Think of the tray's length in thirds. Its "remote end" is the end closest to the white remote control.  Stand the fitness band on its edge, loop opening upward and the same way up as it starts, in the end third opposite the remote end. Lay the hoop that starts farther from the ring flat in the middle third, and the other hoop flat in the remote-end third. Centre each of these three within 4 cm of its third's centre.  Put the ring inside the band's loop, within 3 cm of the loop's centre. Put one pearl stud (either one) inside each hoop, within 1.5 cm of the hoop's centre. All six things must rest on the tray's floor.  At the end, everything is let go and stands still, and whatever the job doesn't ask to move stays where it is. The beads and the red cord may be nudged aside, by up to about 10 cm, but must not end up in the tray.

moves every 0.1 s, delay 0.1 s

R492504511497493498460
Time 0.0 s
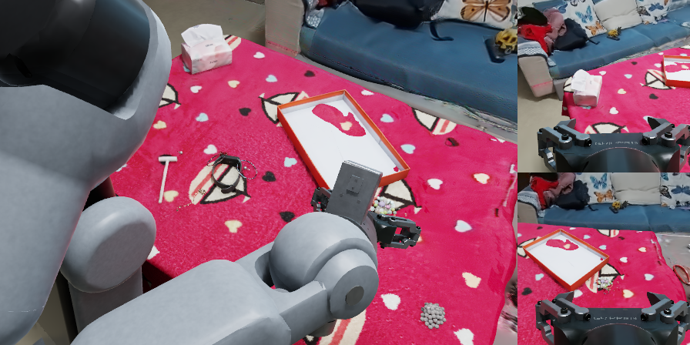C547 R539640359543558569585499448102e437599261 L415635481569557544552504415102e314589370

R485508521493485497460
R480510527492481497468e546489478
R481511527492482496487e551489480
R481513526492482496500
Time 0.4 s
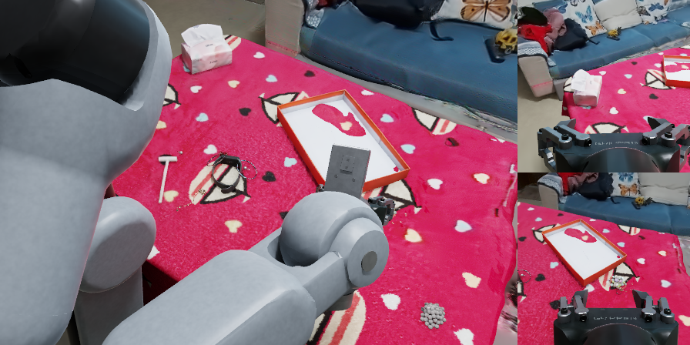C547 R534642366532562571593491466063e449597256 L415635481569557544552504415102e314589370

R480512526492482497500
R481512526492482497500
R481513526492481496500
R482514525492481496500e566490504
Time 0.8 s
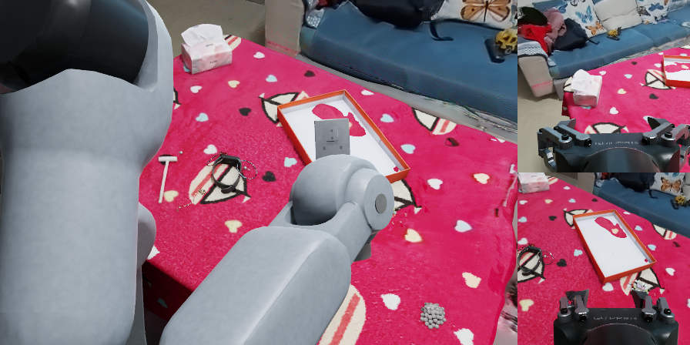C547 R527647376518569570598484492062e470594253 L415635481569557544552504415102e314589370

R482514525492482496500e568489509
R482514524492482496500
R482514524492482496500
R483515524491482496500
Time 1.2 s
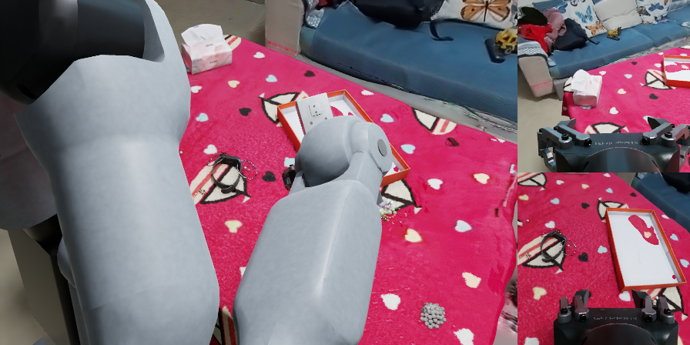C547 R521652386504576565596479519062e496592258 L415635481569557544552504415102e314589370

R484515524491482496500
R485514525492482496500
R485514525493482496500
R485514526493482496500
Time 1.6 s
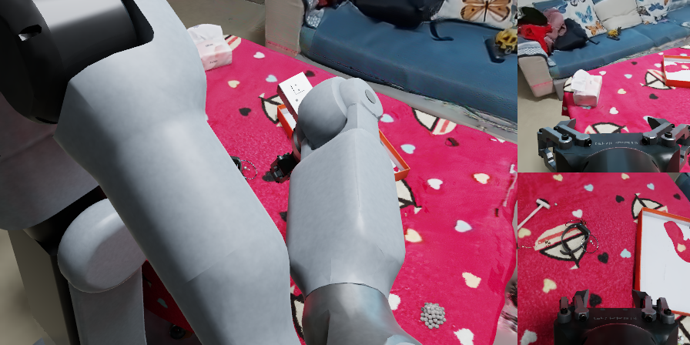C547 R515658395493584554586478545062e515594272 L415635481569557544552504415102e314589370

R484515526492482496500
R484515526492483496500
R484515526493483497500
R484516525493482497500e512517554
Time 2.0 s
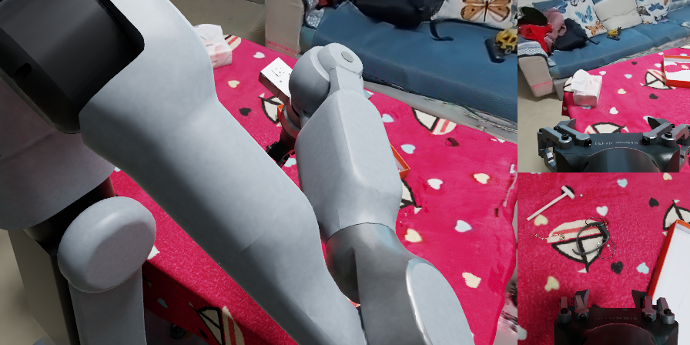C547 R509663405485590541571480568062e525602292 L415635481569557544552504415102e314589370

R485517525492482496500e511514556
R484516526492483496500
R485516525492483496500
R492510515495490498500
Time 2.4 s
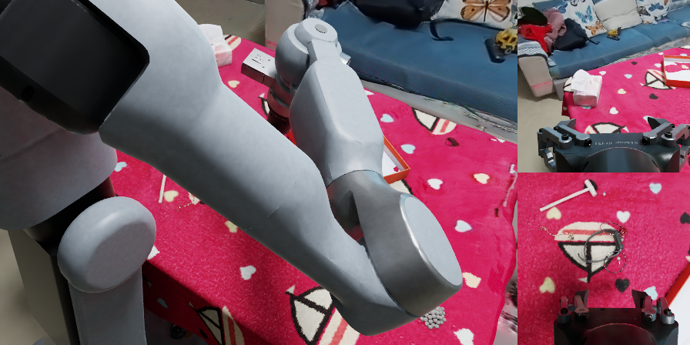C547 R503670416481595527550486585062e530606313 L415635481569557544552504415102e314589370

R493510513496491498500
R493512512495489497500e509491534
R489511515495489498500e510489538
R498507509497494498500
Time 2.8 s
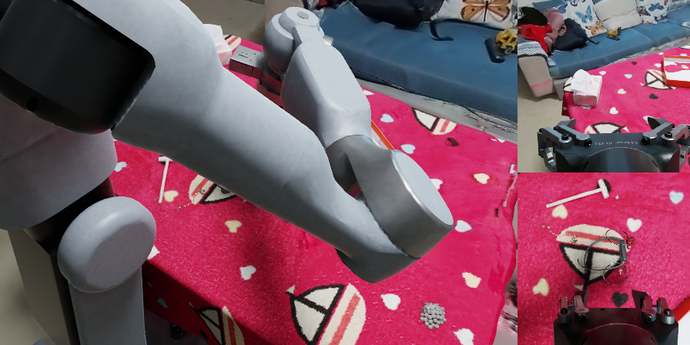C547 R499673422480596517536491593062e532606327 L415635481569557544552504415102e314589370

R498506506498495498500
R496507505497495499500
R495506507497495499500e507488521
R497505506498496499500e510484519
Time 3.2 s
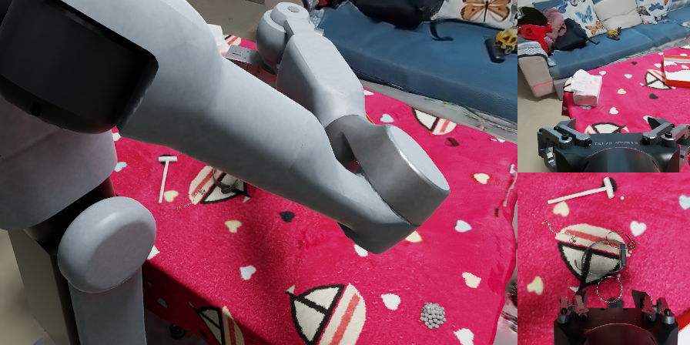C547 R497676425481597512529494596062e534604335 L415635481569557544552504415102e314589370

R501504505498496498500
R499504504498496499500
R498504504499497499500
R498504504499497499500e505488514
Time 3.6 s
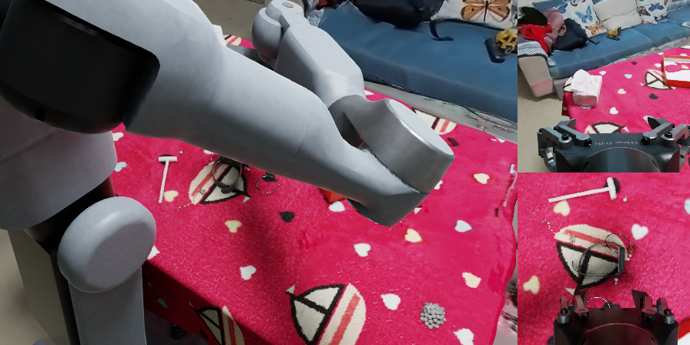C547 R497677427481598509523495597062e536600341 L415635481569557544552504415102e314589370

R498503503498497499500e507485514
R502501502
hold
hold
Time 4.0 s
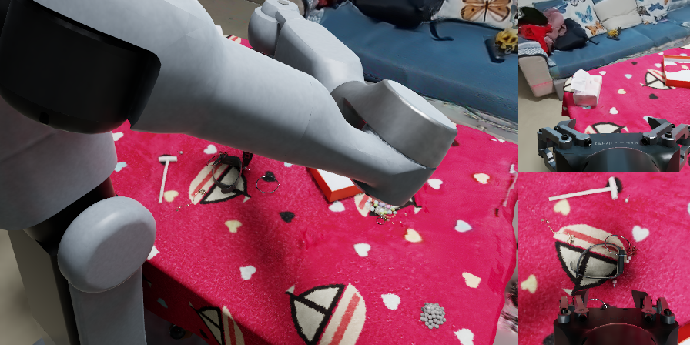C547 R496678429482598507520497598062e537597345 L415635481569557544552504415102e314589370

hold
R509500497500497496460
R516499496499494493460
R516498496499494492460
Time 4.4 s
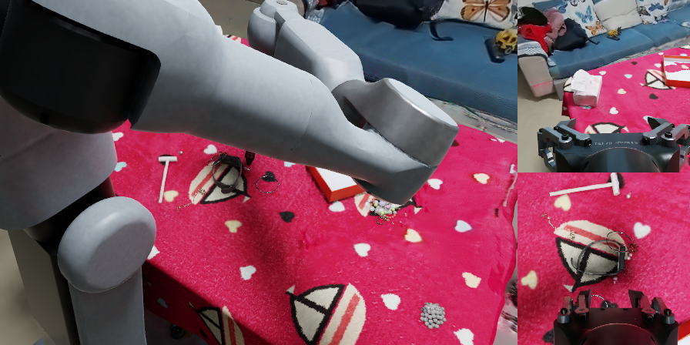C547 R498678428485599506518497598044e538595345 L415635481569557544552504415102e314589370

R509498499500496495478e509482507
R505500498500497497490e509481507
R511501498500497496500
R510502497500497496500
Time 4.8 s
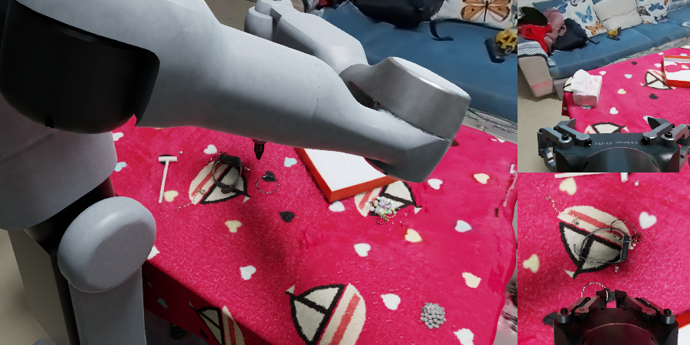C547 R502678427492600505512496599013e540590348 L415635481569557544552504415102e314589370

R507501498500497496500
R506501498500497497500e505487507
R506501499499497497500e505485508
R508500499499497496500
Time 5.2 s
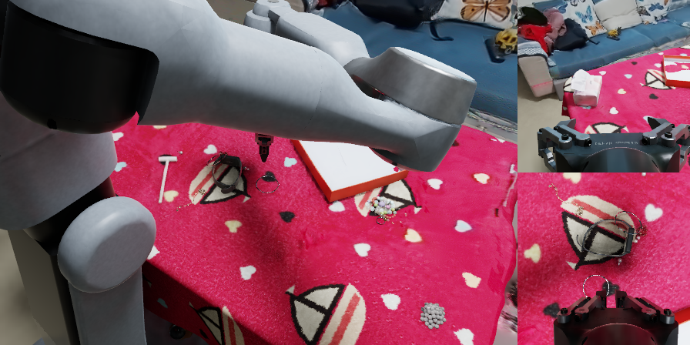C547 R504678426496600504508496600013e542587349 L415635481569557544552504415102e314589370

R505501500500498497500
R502501499
R500500500e502494502
Re502494502
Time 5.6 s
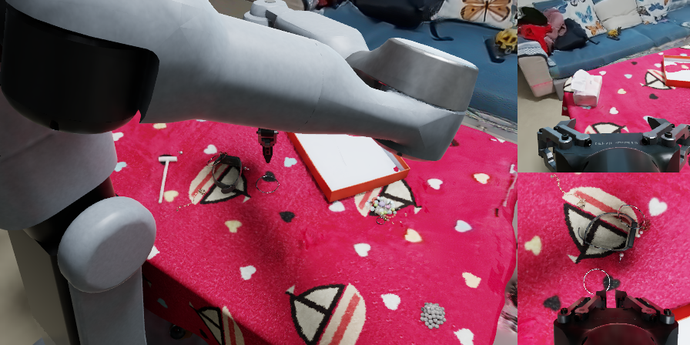C547 R506678426499600504506496600013e542585350 L415635481569557544552504415102e314589370

hold
hold
hold
hold
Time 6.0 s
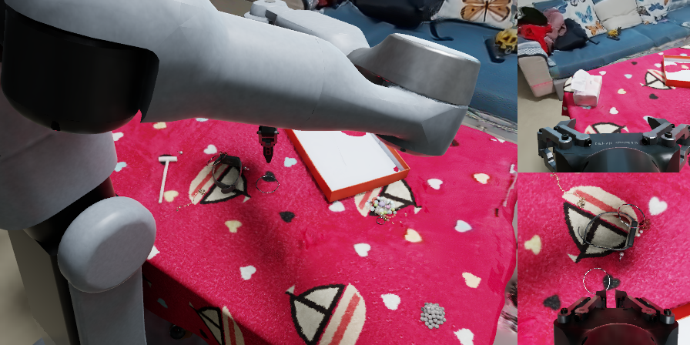C547 R506678426499600504506496600013e543584351 L415635481569557544552504415102e314589370

hold
R500511501
R501520501
R501522498
R501518498
R501515499
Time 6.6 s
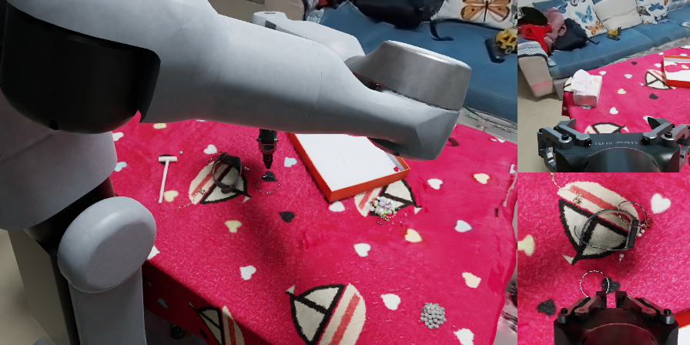C547 R506684427499600504506496600013e541586351 L415635481569557544552504415102e314589370

R501514498
R501511499
R500509499e499499503
R500508499e500498503
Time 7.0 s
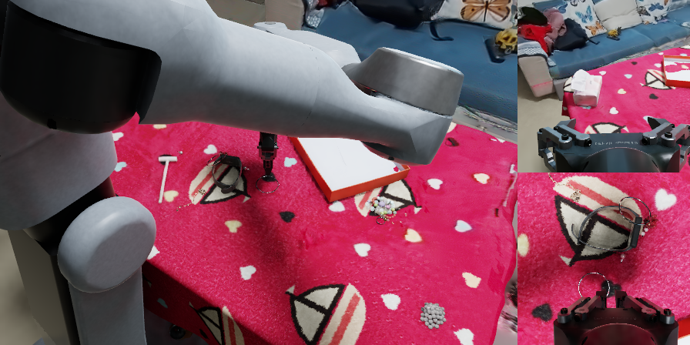C547 R506689427499600504506496600013e540588352 L415635481569557544552504415102e314589370

R502506499
R502506500
R501506500
R500506498
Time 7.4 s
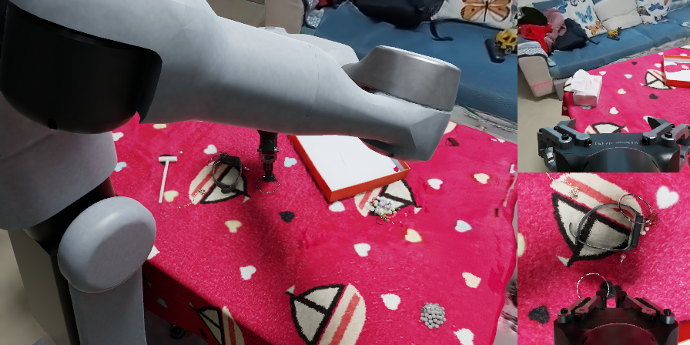C547 R506691427499600504506496600013e540588353 L415635481569557544552504415102e314589370

R500504498
R500504498
R500503498
R500503498
R500503498
R500503498
R500503498
R500503498
R500504498499500500496
R500504498
R500504497500500500490
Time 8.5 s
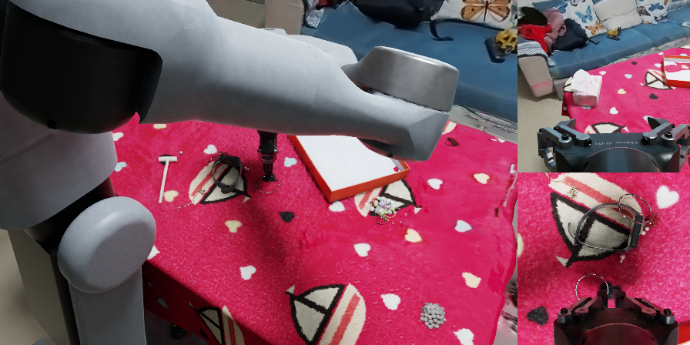C547 R506692427499600504506496600008e540588353 L415635481569557544552504415102e314589370

R500504496499500501493
R500503496
R501503496
R501503496
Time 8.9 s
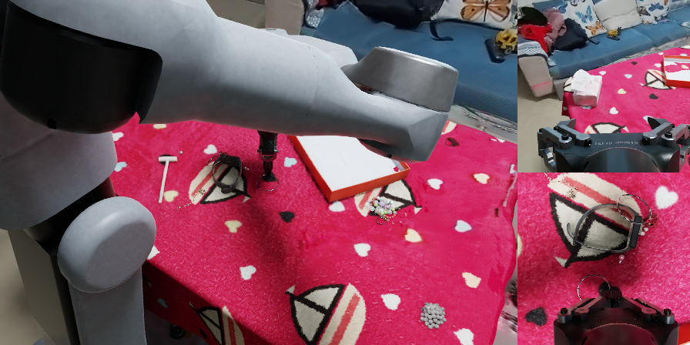C547 R506692427498600504506496600001e540588353 L415635481569557544552504415102e314589370

R500503496
R500492496
R500481496
R502484500
R502493502
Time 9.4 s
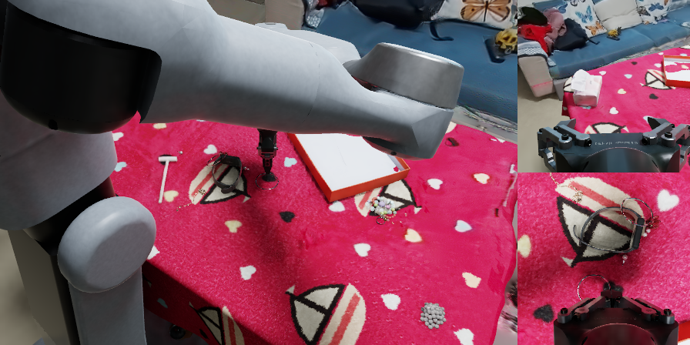C547 R506688426498600503506497600001e541587352 L415635481569557544552504415102e314589370

hold
hold
R504487499
R507474500
R516470504501504499500
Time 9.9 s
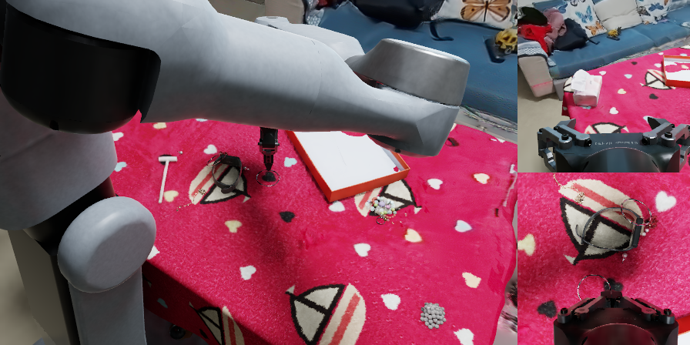C547 R507684426498600503506498600001e542585352 L415635481569557544552504415102e314589370

R523474504501507499500
R529481503501512500500
R532484504501516500500
R535488503500517500500e507487493
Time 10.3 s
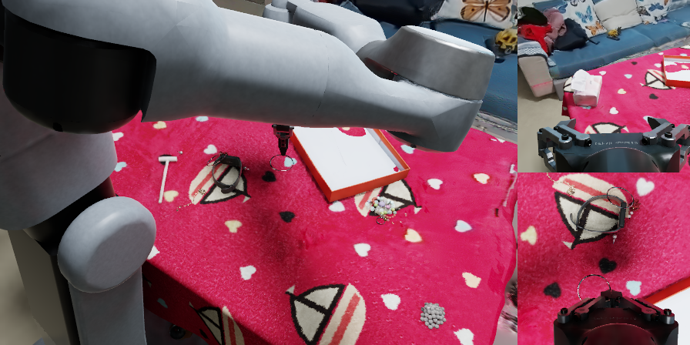C547 R515675427499600504518497598001e545580348 L415635481569557544552504415102e314589370

R535490504500517500500e506487495
R538493504500517498500
R537495503500518499500
R536496503500518500500
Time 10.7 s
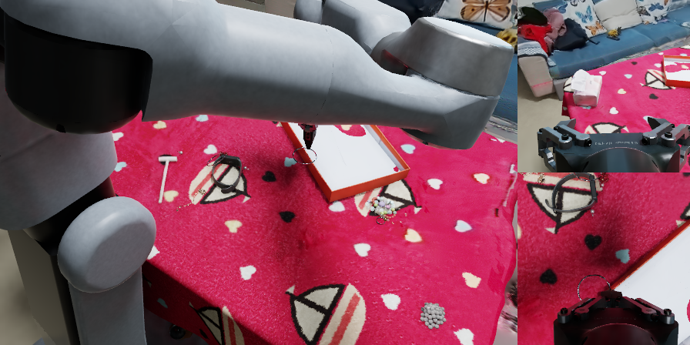C547 R528672427500600503541497591001e547576346 L415635481569557544552504415102e314589370

R537497503500517500500
R536500503500517499500
R536502503500518499500
R535505502500518500500
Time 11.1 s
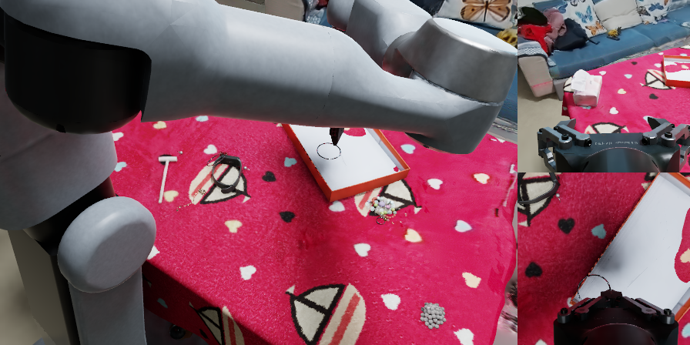C547 R541671428501600503562497579001e547576345 L415635481569557544552504415102e314589370

R536507503501517500500e500498503
R534511503500517500500e501491508
R535514501499518498500
R530521499499517497500e501451534
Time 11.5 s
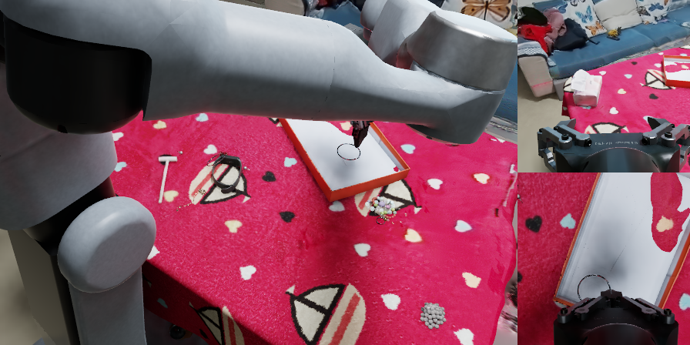C547 R552674430498600505579498562001e547573347 L415635481569557544552504415102e314589370

R531527496498518495500e496470531
R527532493497512495500
R512534496498505498500
R501527498
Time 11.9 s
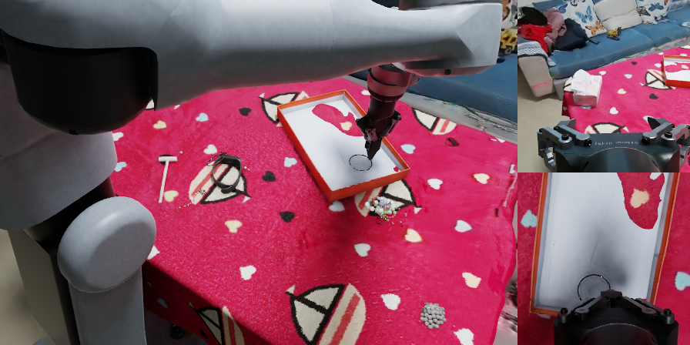C547 R559684429502600503589496546001e547564357 L415635481569557544552504415102e314589370

R501518498
R501507501501500500514
R500502501500500500512e499496504
R500500501500500500509e500495504
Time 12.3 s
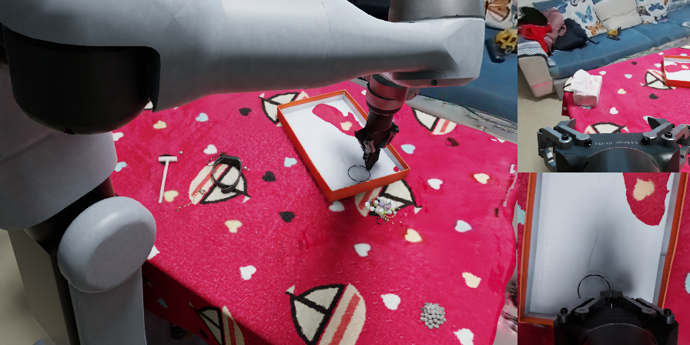C547 R559690429502600503589497545006e545568359 L415635481569557544552504415102e314589370

R502501501
R502501500
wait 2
R501489500
R501478499
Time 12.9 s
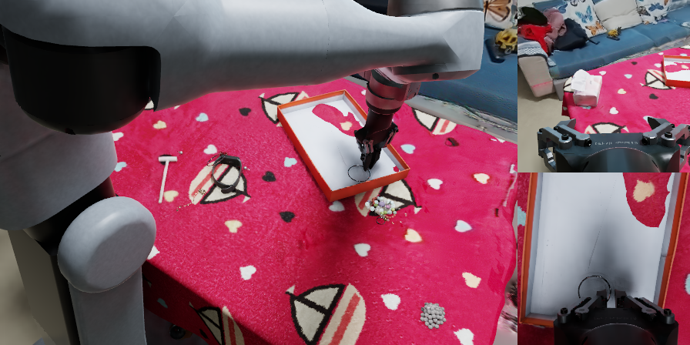C547 R559690429502600503589497545011e545566360 L415635481569557544552504415102e314589370

R501463500500500500540
R500456500500500500540
R499471501500500500540e503469501
R501489499500499499522
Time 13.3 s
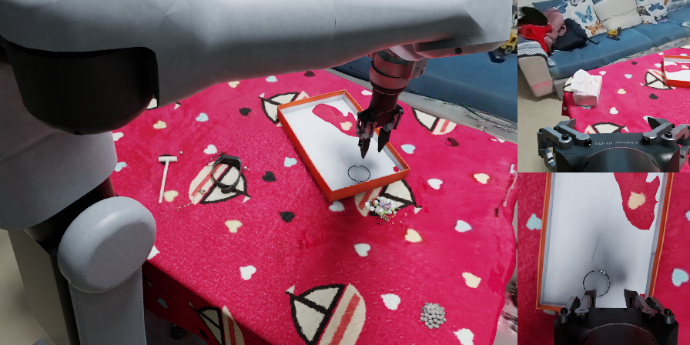C547 R560677429502600503590497544046e547557358 L415635481569557544552504415102e314589370

R498501498500499500510
hold
hold
hold
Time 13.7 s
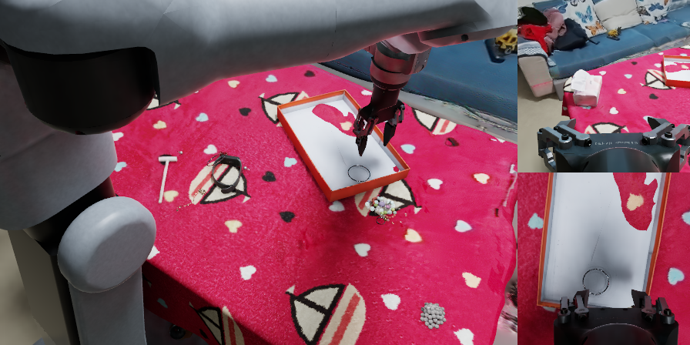C547 R560676429503600503589496545061e547554359 L415635481569557544552504415102e314589370

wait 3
R489500506500498500500e498499505
R457502521503491501500e494496515
R414504536506483503500e488492527
R376504535507476505500e482488537
R359503520506474506500e478486542
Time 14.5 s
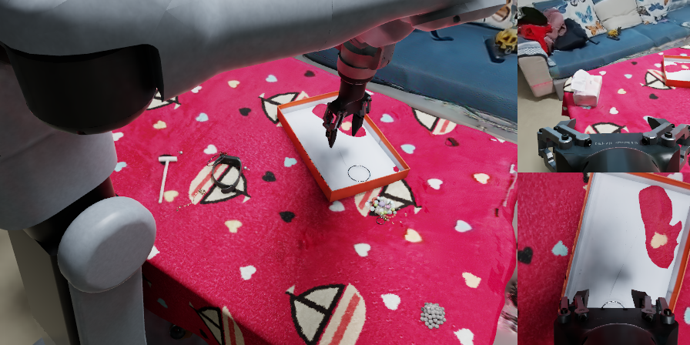C547 R538677439500599510582495557061e544552365 L415635481569557544552504415102e314589370

R359502498504475506500e475485541
R375502479502479505500e475486537
R404501470500483504500e478488529
R443500474499489502500e486492517
